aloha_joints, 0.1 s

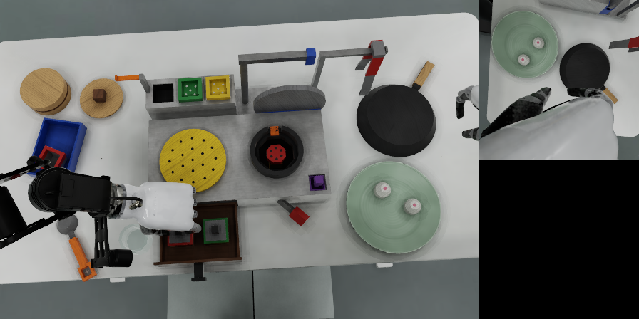R joints 43 -79 50 105 -88 36 -2, 393 -345 215, 6 18 -98, 98 15 9, 21, tips -1 127 192, 0 169 211, -15 120 159, -37 126 154, -58 132 150. L joints -86 44 24 -96 112 7 -33, 270 129 65, -24 0 -97, 4 -100 -1, 28, tips 6 105 200, 7 167 213, 18 115 159, 40 119 155, 62 123 151. Camera 150 -4 866, 30 1 -95, -5 -100 -3
[-1.505, 0.775, 0.426, -1.668, 1.948, 0.125, -0.575, 0.28, 0.006, 0.105, 0.200, 0.007, 0.167, 0.213, 0.018, 0.115, 0.159, 0.040, 0.119, 0.155, 0.062, 0.123, 0.151, 0.753, -1.374, 0.876, 1.834, -1.532, 0.626, -0.038, 0.22, -0.001, 0.127, 0.192, 0.000, 0.169, 0.211, -0.015, 0.120, 0.159, -0.037, 0.126, 0.154, -0.058, 0.132, 0.150]

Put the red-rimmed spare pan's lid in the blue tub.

[-1.503, 0.752, 0.466, -1.655, 1.943, 0.159, -0.552, 0.27, 0.006, 0.105, 0.200, 0.007, 0.166, 0.213, 0.018, 0.115, 0.159, 0.040, 0.119, 0.155, 0.062, 0.123, 0.151, 0.753, -1.374, 0.876, 1.834, -1.532, 0.626, -0.038, 0.27, -0.001, 0.127, 0.192, 0.000, 0.169, 0.211, -0.015, 0.120, 0.159, -0.037, 0.126, 0.154, -0.058, 0.132, 0.150]
